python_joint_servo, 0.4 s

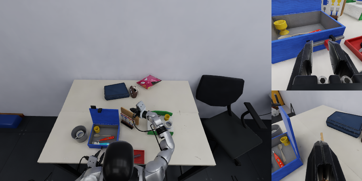R joints -69 -43 32 19 60 31 30, 410 -33 201, 53 81 -25, 82 -57 -10, 0. L joints 42 56 -19 -25 -23 -38 11, 160 159 74, 92 -36 -17, -37 -93 0, 25. Camera -116 -47 1008, 66 -2 -75, -1 -100 1
right.servo_j([-1.202, -0.751, 0.564, 0.332, 1.048, 0.537, 0.531])
right.gripper.move(0.000)
left.servo_j([0.741, 0.981, -0.336, -0.436, -0.394, -0.669, 0.199])
left.gripper.move(0.025)

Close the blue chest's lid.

right.servo_j([-1.427, -0.432, 0.705, 0.690, 0.868, 0.381, 0.647])
left.servo_j([0.680, 0.715, -0.455, -0.273, -0.155, -0.716, 0.286])
left.gripper.move(0.024)
